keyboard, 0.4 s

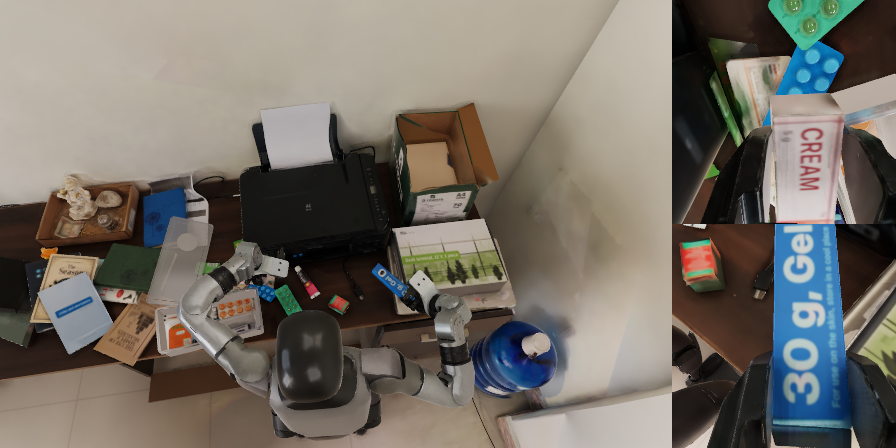R 187 982 381, -51 71 49, 70 1 72, 31. L -219 1022 446, 3 100 2, -14 2 -99, 31. Camera 1131, 0 85 52, 100 0 0

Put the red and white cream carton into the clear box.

R> x31 L> a57 f3 s42 q15 j1 x7
